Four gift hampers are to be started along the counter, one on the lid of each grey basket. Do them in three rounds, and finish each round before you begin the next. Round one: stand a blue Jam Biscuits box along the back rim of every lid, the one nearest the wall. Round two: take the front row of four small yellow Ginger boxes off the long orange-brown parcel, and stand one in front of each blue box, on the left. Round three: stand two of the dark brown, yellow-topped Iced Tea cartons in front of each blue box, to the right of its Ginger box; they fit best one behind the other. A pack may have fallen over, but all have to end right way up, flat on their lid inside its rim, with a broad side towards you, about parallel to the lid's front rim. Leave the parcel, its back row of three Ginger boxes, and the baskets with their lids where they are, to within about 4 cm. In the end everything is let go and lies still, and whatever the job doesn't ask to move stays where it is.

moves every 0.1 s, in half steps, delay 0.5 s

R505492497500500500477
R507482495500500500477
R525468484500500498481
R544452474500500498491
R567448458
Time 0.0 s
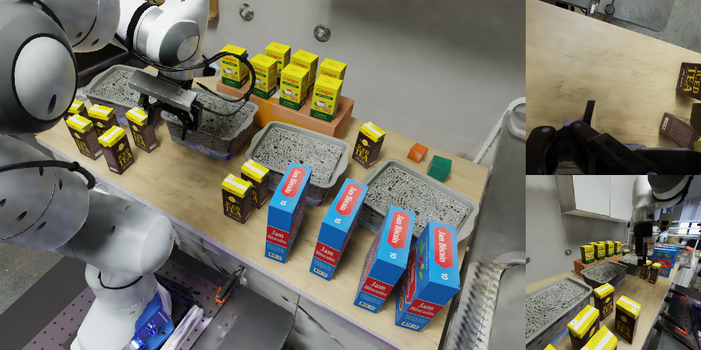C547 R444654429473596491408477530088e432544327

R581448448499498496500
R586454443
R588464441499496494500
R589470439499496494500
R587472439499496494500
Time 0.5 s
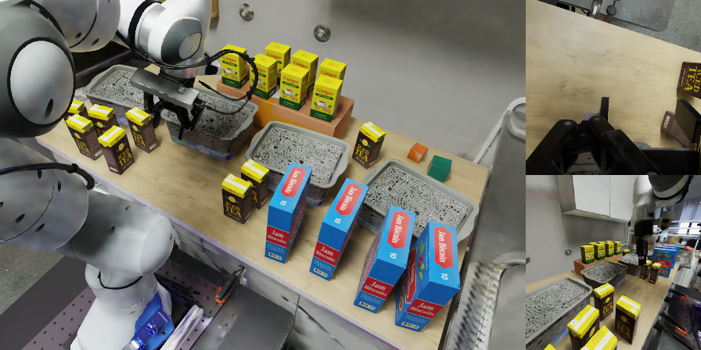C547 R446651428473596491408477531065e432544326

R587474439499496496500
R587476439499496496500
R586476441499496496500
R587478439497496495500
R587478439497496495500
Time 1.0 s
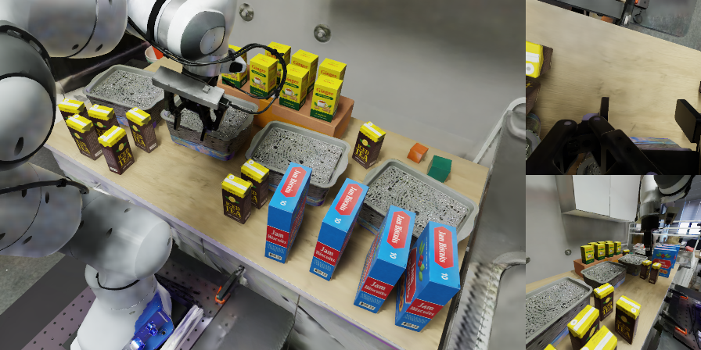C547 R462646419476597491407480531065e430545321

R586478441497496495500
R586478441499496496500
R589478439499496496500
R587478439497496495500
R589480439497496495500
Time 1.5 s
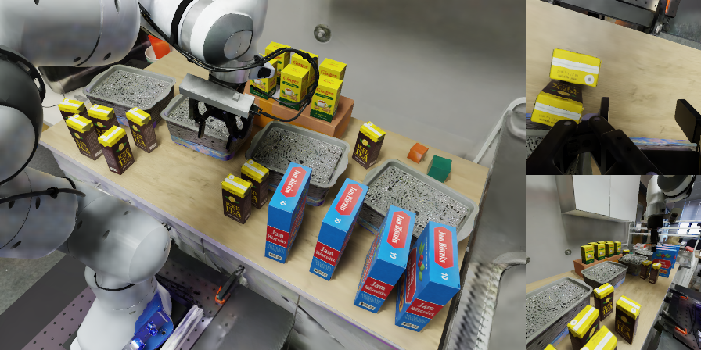C547 R477643410478597491407482531065e429546318

R588480441497496495500
R588482443496496497500
R590484442494496497500
R592486442494496497500
R592486442494496497500
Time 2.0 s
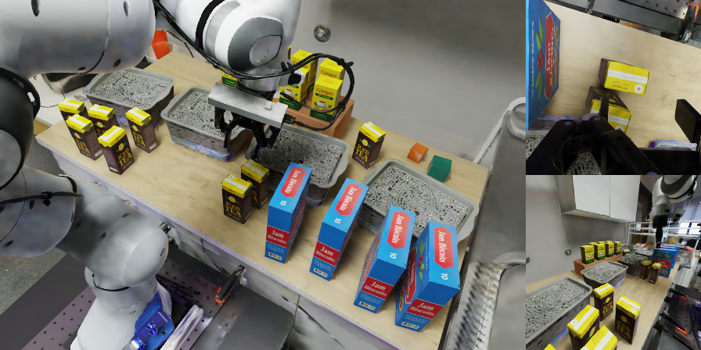C547 R493641400481598491406485531065e429546318

R592486442494496497500
R594486443494496497500
R594488445494496497500
R596488445494496497500
R598488445494496497500
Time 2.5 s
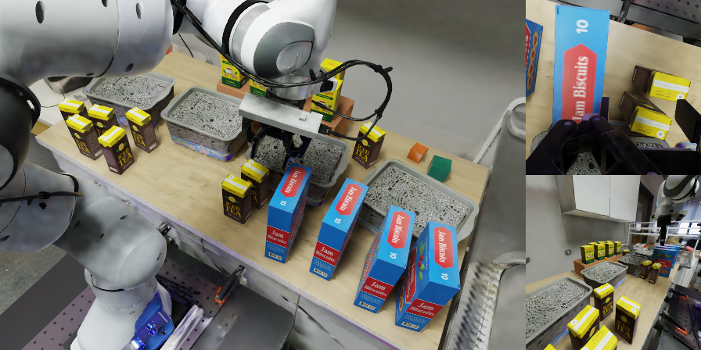C547 R508639391484598491406487531065e431545319

R598490445497496495500
R600490446497496495500
R602490444497496495500
R600490446495496495500
R602490444495496495500
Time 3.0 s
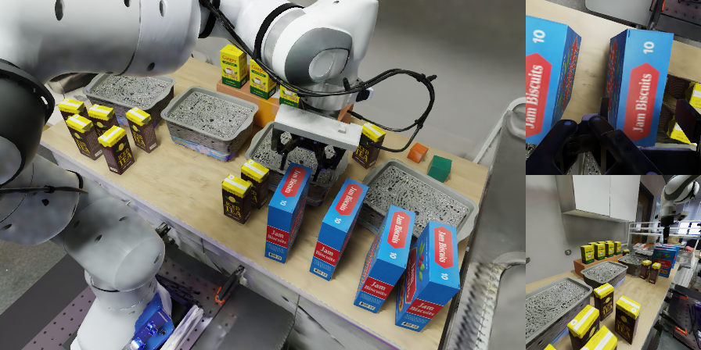C547 R523638381486598490405489530065e435544323

R604490444495496493500
R604492444495496493500
R604492444495496495500
R602492444495496495500
R601492448497498495500
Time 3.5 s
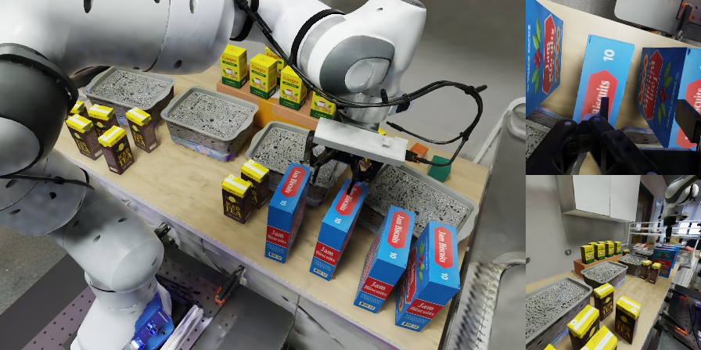C547 R538636372487599490405491530065e440544328

R601492450
R603494452499498496500
R602494454
R602498454
R602500454501498496500
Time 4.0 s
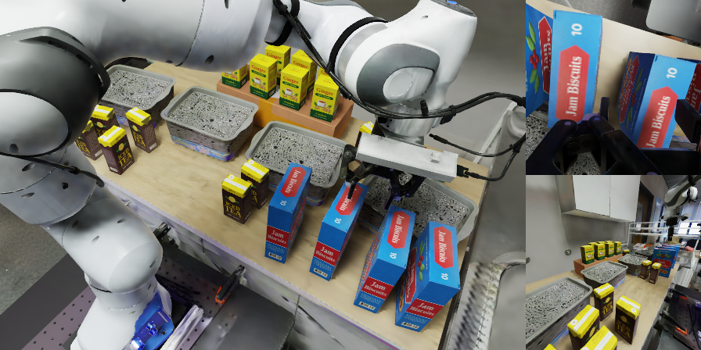C547 R554635361491599488405495530065e448544334

R602502454
R577502468
R570506473498496498500
R561510477
R559512479
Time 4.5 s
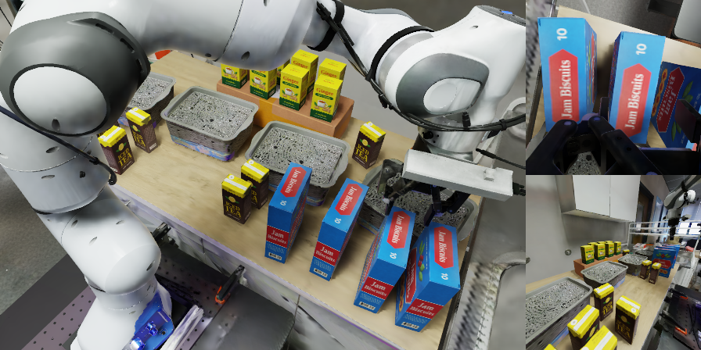C547 R569635352493599487405497530065e457545342

R553512479501498496500
R544514484
R534516490
R525516495
R521516496
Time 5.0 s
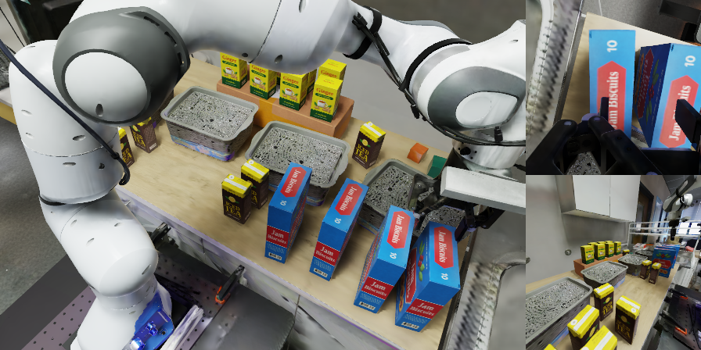C547 R580636346494599486404498529065e466549348

R521514496
R519514497
R517512497
R516508499
R515504499
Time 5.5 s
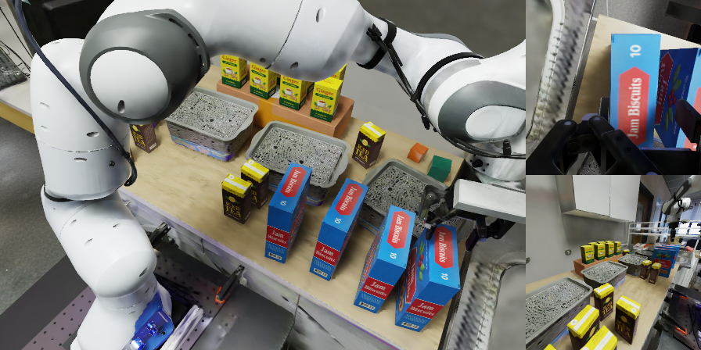C547 R585640343495599485404499529065e470551351

R512500500
R512498500
R512496500
R510498500
R508498500
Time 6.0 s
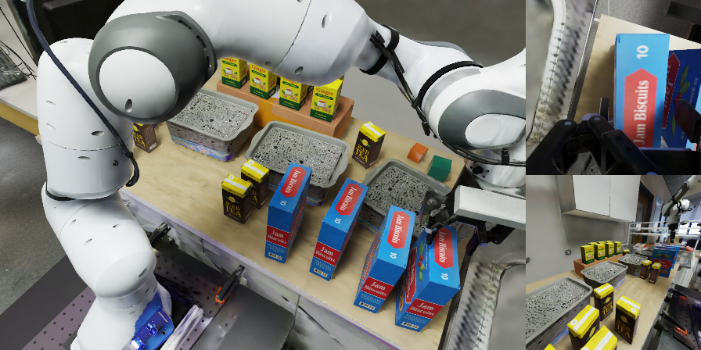C547 R586642343495599485404499529065e472552352

R504500499
hold
hold
hold
hold
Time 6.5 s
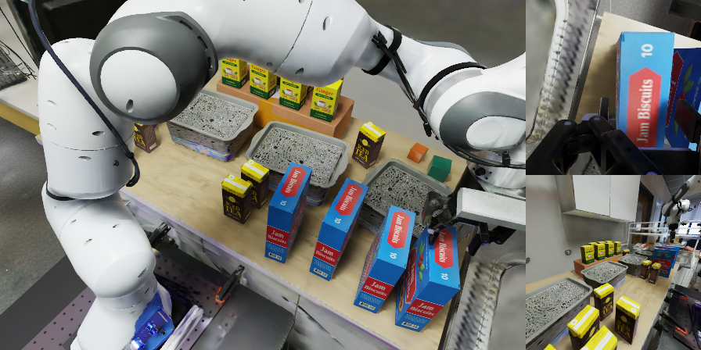C547 R587642343496599486404500529065e472552352

hold
R496510499
R493520497
R493536497
R490550498
R490558498
R490560500
R490556500
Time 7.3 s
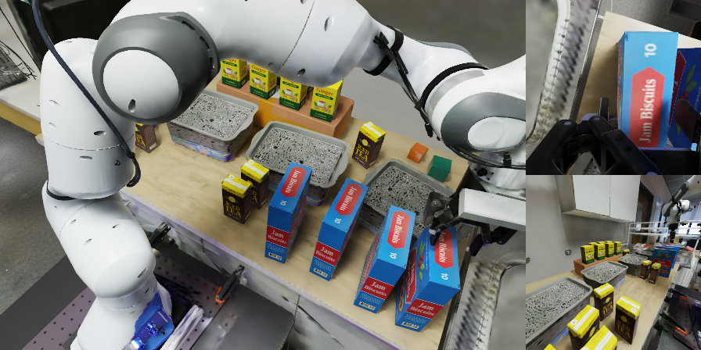C547 R588643342496599486404500528065e473552352

R490564500
R492548500
R493528503
R493512505502500500460
R493504505502500498460
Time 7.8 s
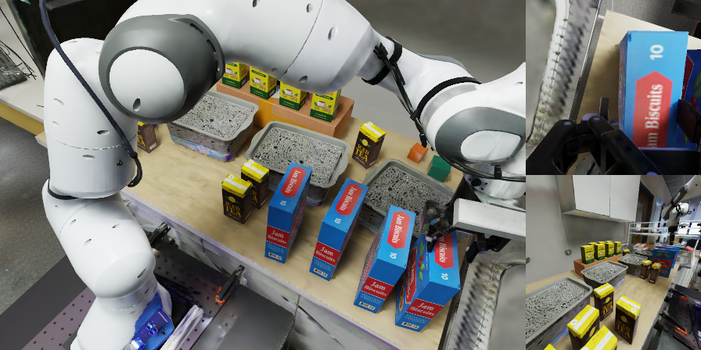C547 R588648342496599486404500528066e474553353

R493502505502500498460
R491502504502500500460
R491504504502500500460
R493504505502500500460
R493504505502500500460
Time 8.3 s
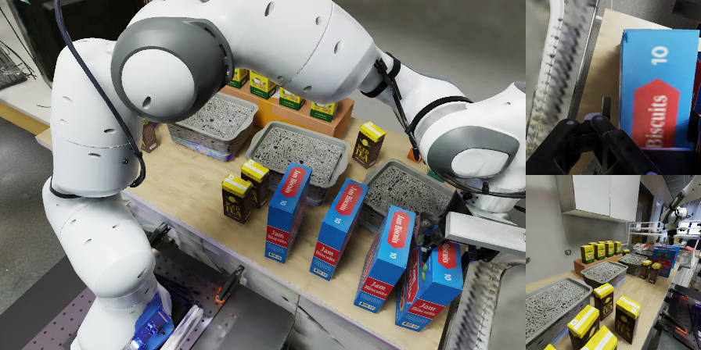C547 R588655342496599485404500529057e476554354

R493504505
R493504503
R493504503
R495504503
R495492503
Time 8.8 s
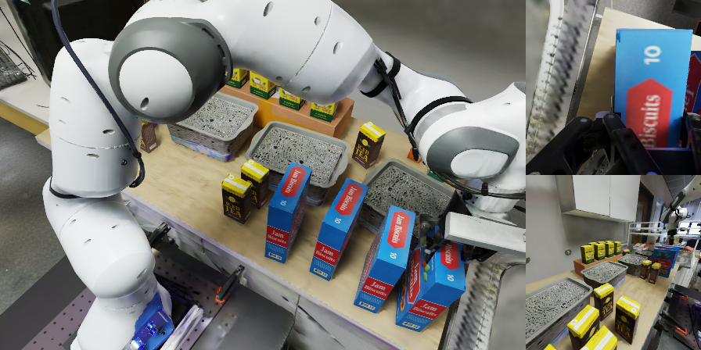C547 R588655342496599486404500529046e475554354

R496480501
R494454499498496502490
R493430497495494503490
R493386493493488503490
R498348487491482504490
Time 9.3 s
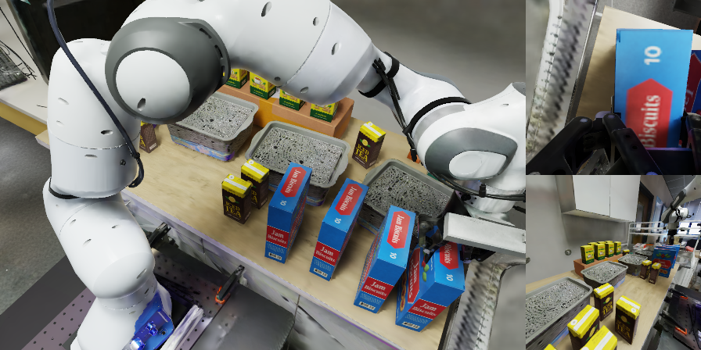C547 R588655342496599487404500529046e475554353

R513324498491478502490
R512360500492482500490
R520364510492480499490
R531378530490474498490
R543374551491466496490
R550392569493460497490
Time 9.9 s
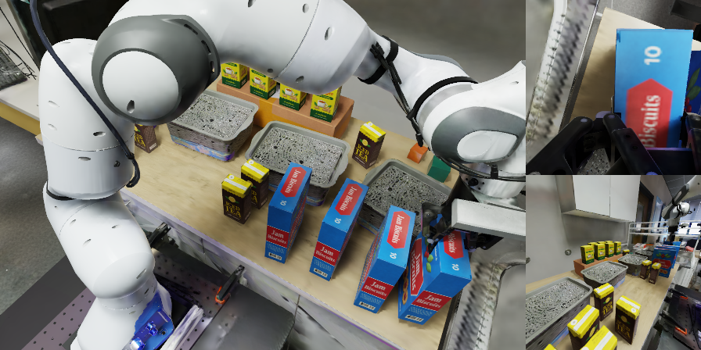C547 R587644343496599487403499523046e472552351

R549414576493458497490
R544444578492458500490
R542466581491456502490
R537480584491456504490
R534484588493454503490
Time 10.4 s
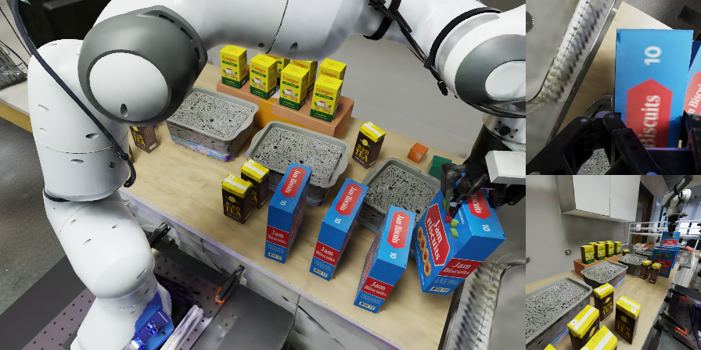C547 R591624350501599488400502507046e470551350

R532488590493454503490
R530488589493454503490
R528488589495454503490
R528492591495454503490
R528496591495452503490
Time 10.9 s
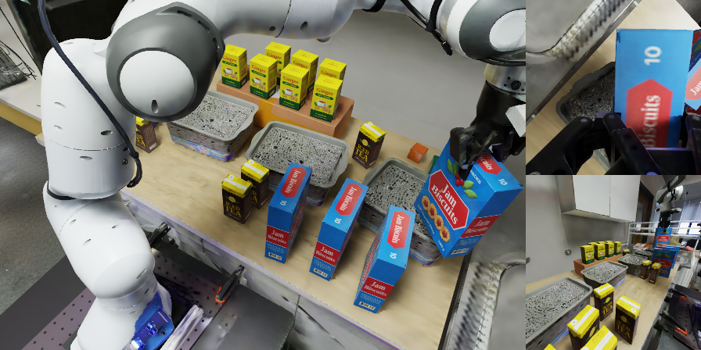C547 R597617366507599488402504479046e473553355

R526500586493454503490
R523496561493466503490
R523500551495472503490
R520502543495476503490
R517504538496478501490
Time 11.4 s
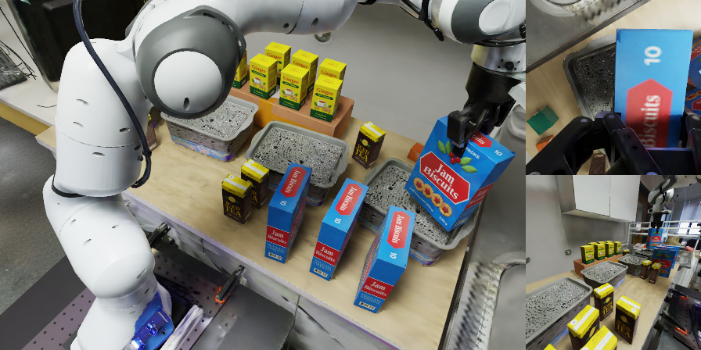C547 R600619383509599490413503451046e477557360

R516504536496482501490
R515498527496486501490
R516498521498490500490
R517498516498492500490
R516500513498492500490
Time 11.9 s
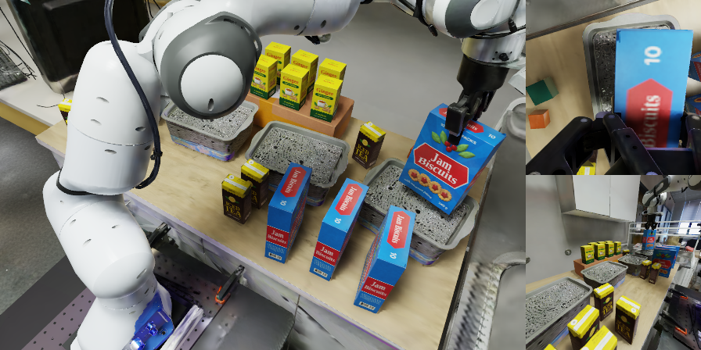C547 R602622395510599491425502433046e481561364

R516502513498494500490
R517504516498494498490
R518502514498494498490
R516498511
R513492507
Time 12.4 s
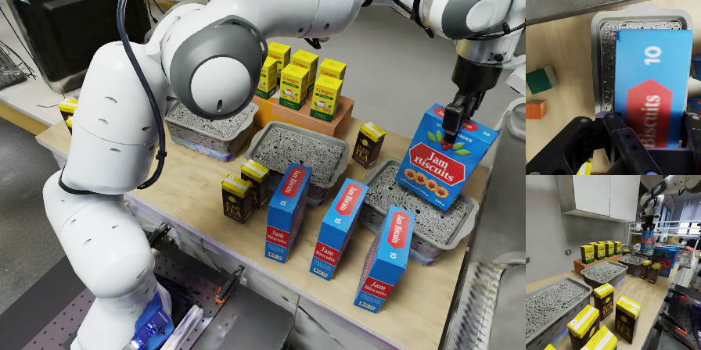C547 R602625399509599491431500428046e482562366

R511488504
R511488504
R512488502
R508492501
R504496499
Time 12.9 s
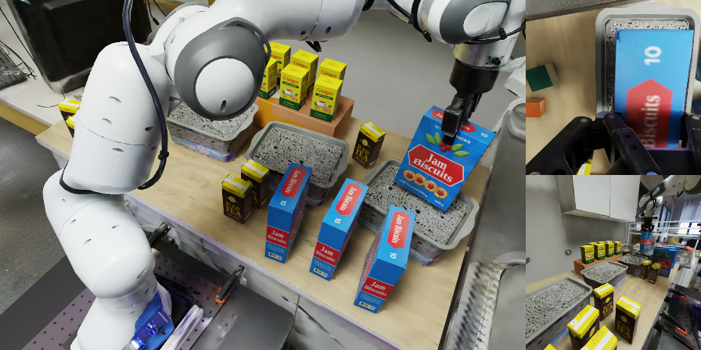C547 R603627401510599491433500426046e483563366

hold
R496500497
R496500497
R496500499
R496500499
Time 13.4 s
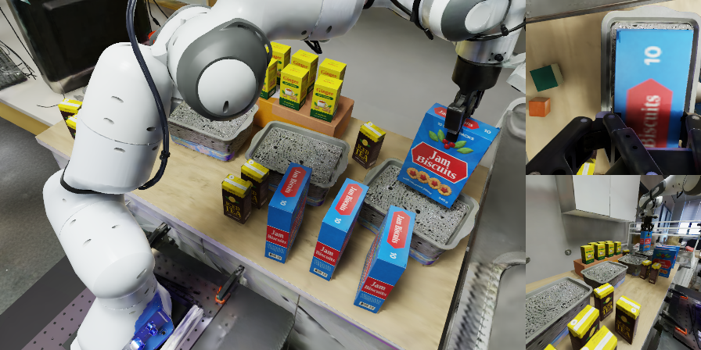C547 R605626401511599492434501425046e484564367

R496500501
hold
hold
hold
hold
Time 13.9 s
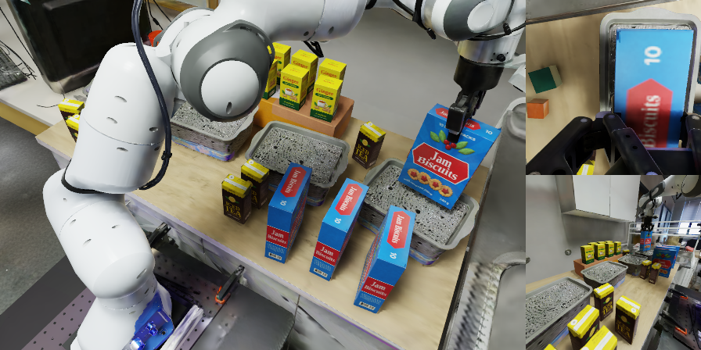C547 R605626401510599491433500425046e484565367

hold
R500504508504498499490
R503508517509496498490
R503516517507496495490
R504520511505498495490
R501524506
R499524504
R499522504
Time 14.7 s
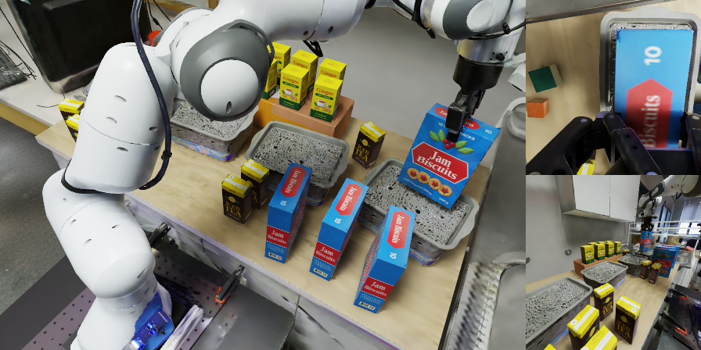C547 R605626402510599491434500425046e484565367

R499522504
R499516504
R499510504
R499506504
R499502504
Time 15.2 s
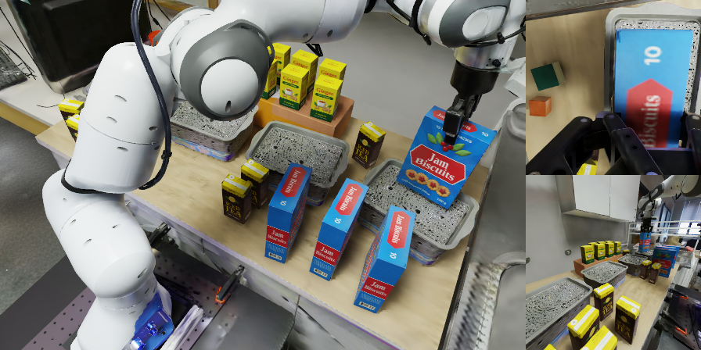C547 R605629403511599493434502425046e484565368

R497500504
R493500503
R493500503
R494500501
hold
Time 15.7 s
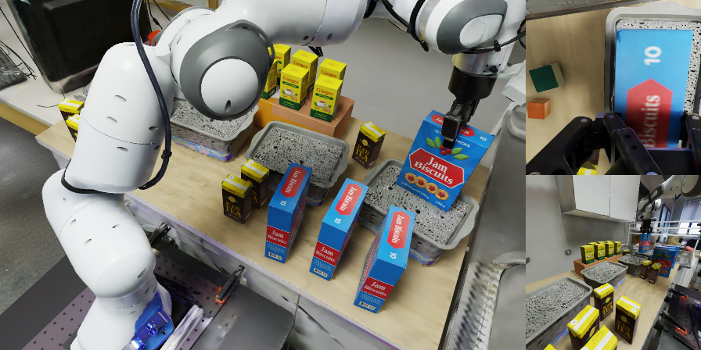C547 R605632403512599493434502425046e484565368

hold
hold
R503500496
R503500496
R503500496
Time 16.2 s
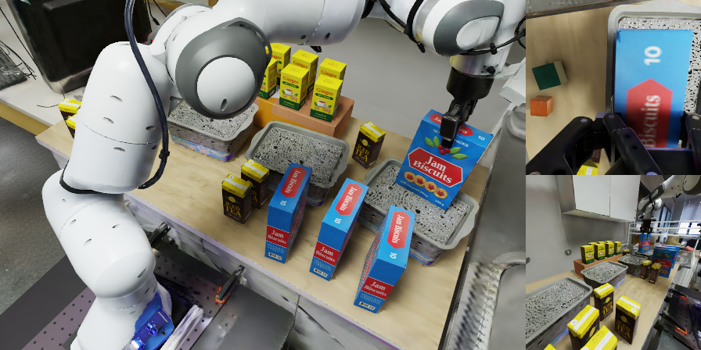C547 R605632404512599494435504424046e483563367

R503500496
R503500496
R503500496
R503500496
R502500498
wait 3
R502500500500500500528
R502500500500500500528
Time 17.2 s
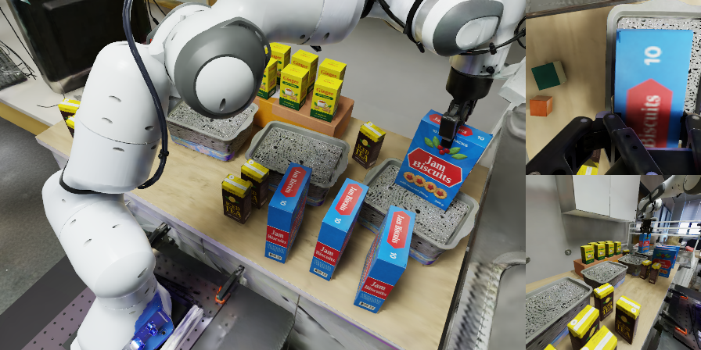C547 R605632403512599494434504425046e483563367

R502500500500500500528
R502502500500500502520
R502502500500500502510
hold
R500504500
R500504502
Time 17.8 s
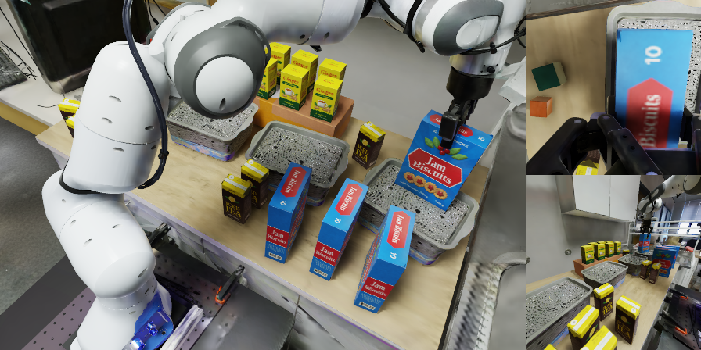C547 R605632403513599494434504425058e483563367

R500504502
R502504502
R502504500
hold
hold
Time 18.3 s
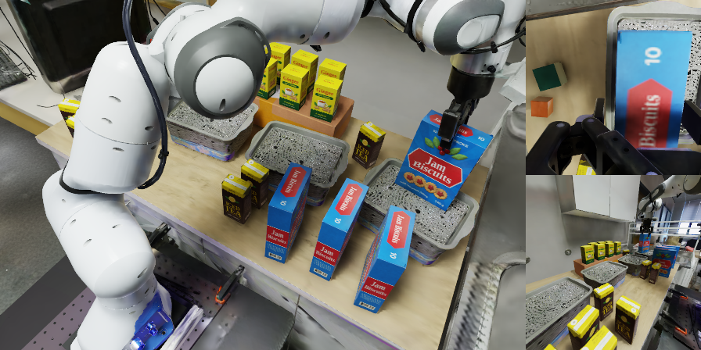C547 R605631403513599494434504425073e483563367

R500488500
R500474502
R496452497502502500500
R495434493502506498500
R482426478504516499500
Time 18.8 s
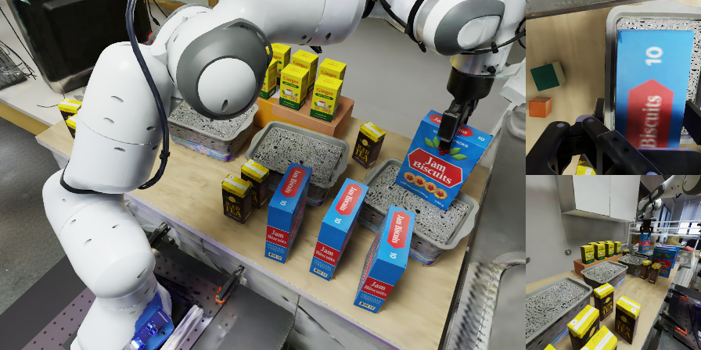C547 R605632403512599494434503425073e483564367

R470422464506528499500
R454436442508540501515
R442452428508546501515
R432478420508552501512
R422500416507554503500
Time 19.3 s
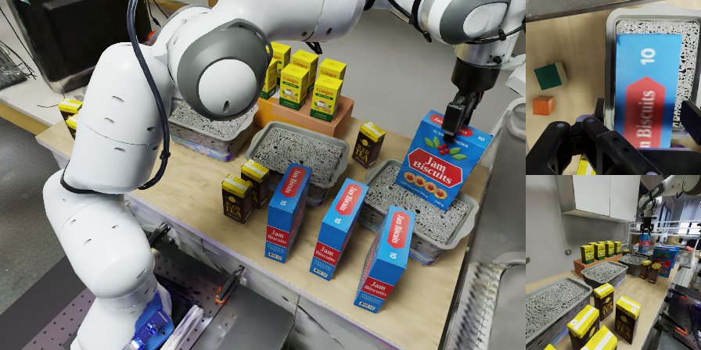C547 R605626403512599494433503426073e483563366

R416518417507554503500
R413528420507552503500
R415534425508552501500
R416538427508552501500
R418542427508552500500
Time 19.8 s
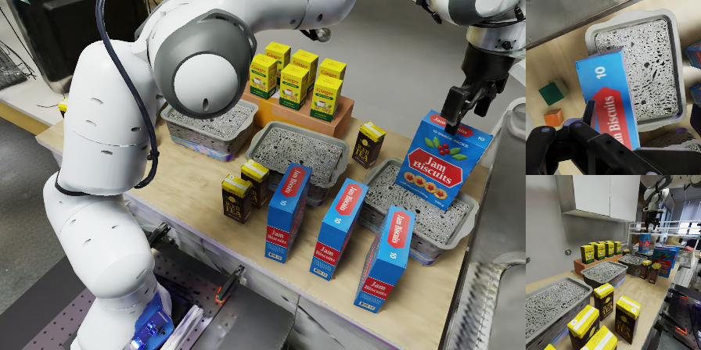C547 R600615393510599494416506446088e479558362

R418544427508552500500
R418546429508552500500
R417546431508550500500
R421548434508550500500
R422550436508548500500
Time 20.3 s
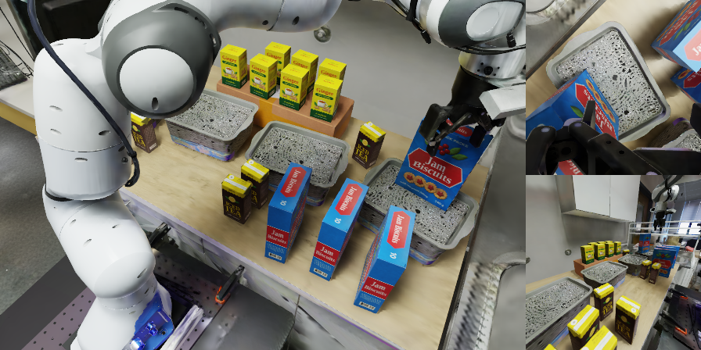C547 R590619378504600494403503478088e470551354

R428554440509544498500
R435552447507538497500
R445548457507532497500
R455546471507522497500
R465544481505516495500
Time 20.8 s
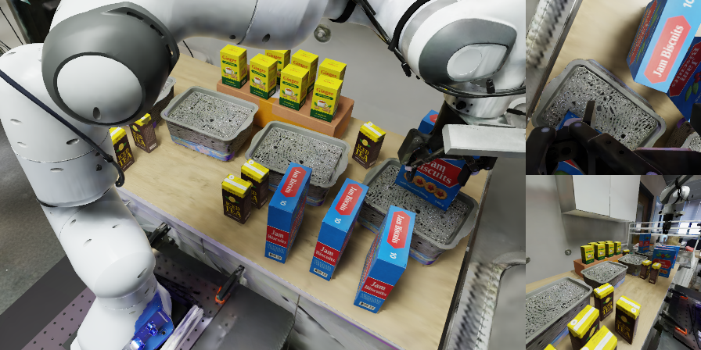C547 R579626364500600496401501511088e461547346

R472540487505512495500
R476536489503508494500
R478532490503506496500
R480528490503506496500
R480526490503506496500
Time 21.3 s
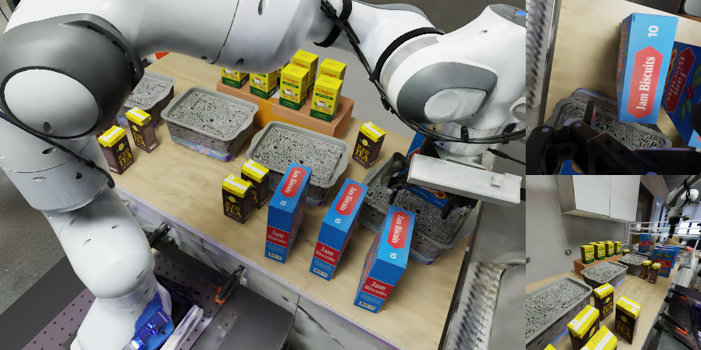C547 R571633355498600498406499533088e455545340

R481522492503504494500
R483520495503502494500
R484520497503500494500
R484516497
R486514497
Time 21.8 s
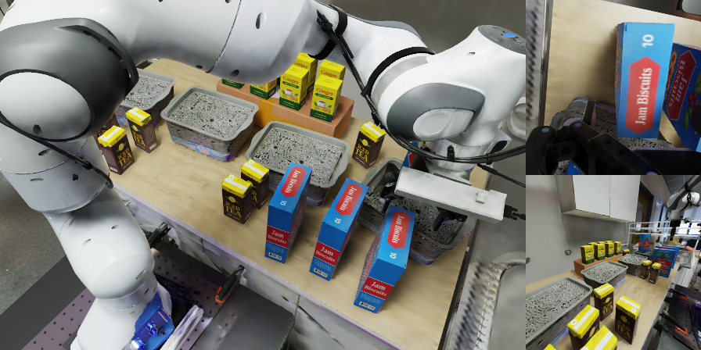C547 R570638353498600498408498538088e454545339

R486510497
R487508495
R487508495
R487508495
R486508497
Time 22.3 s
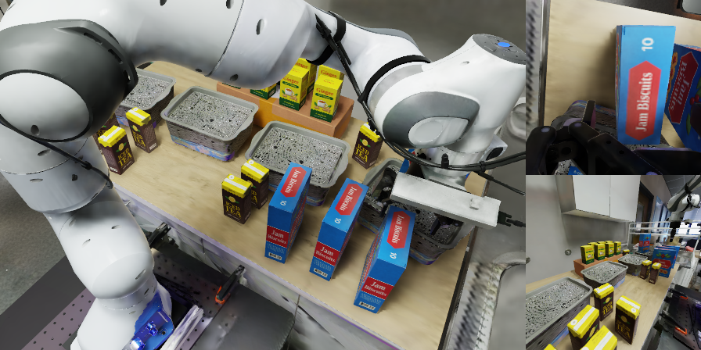C547 R569640353498600499408499539088e454545339

R488504500
R491502504
R495500505
R499500504
R504500503
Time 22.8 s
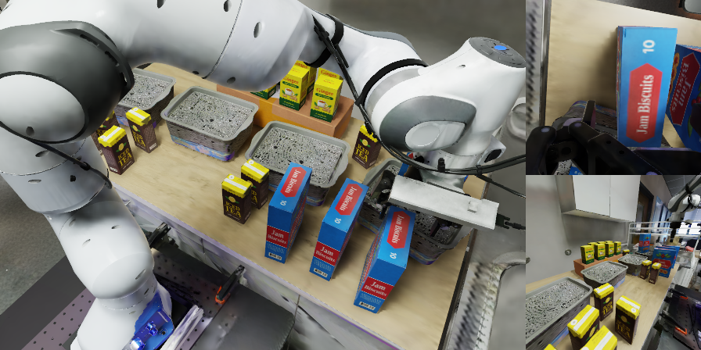C547 R569641352499600499408500539088e453544338

R504500501
R504500499
R504500499
R504500499
R504500499
